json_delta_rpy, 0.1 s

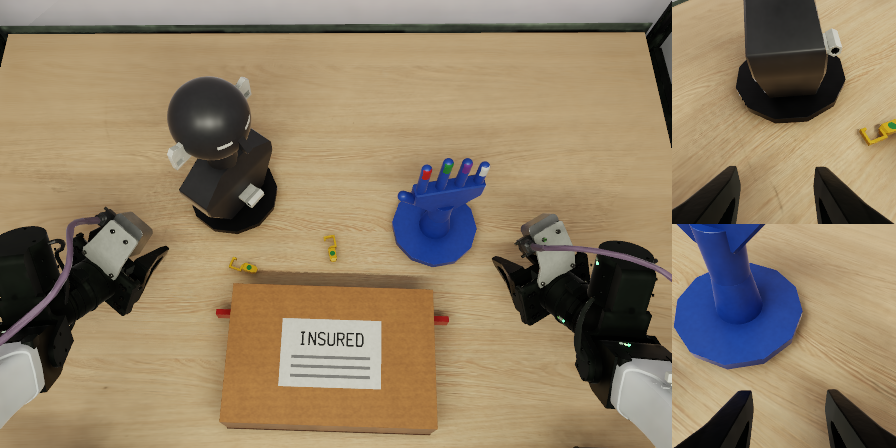R 303 -257 73, 73 38 -57, 49 -87 5, 39. L 320 244 89, 70 -50 -52, -63 -77 -10, 40. Camera 6 -1 871, 40 -1 -92, -1 -100 1

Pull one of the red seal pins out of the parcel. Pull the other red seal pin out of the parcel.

{"right": {"position": {"x": -5.6, "y": 5.3, "z": -0.4}, "rotation": {"roll": -1.1, "pitch": 1.0, "yaw": 3.8}, "grip": 0.35}, "left": {"position": {"x": -5.4, "y": -4.6, "z": -1.1}, "rotation": {"roll": 1.4, "pitch": 1.2, "yaw": -3.4}, "grip": 0.35}}
